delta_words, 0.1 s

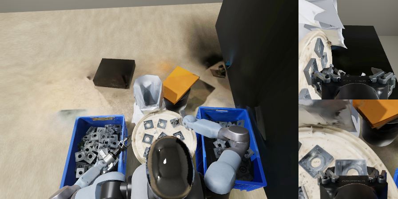R 186 1359 700, -23 86 46, 93 5 37, 81. L -169 1235 499, 68 -1 73, -1 -100 -1, 103. Camera 1399, -2 82 57, 100 3 0

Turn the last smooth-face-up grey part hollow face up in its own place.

R right 6 down 25 away 2 tipright 3 close 41 L right 0 open 1
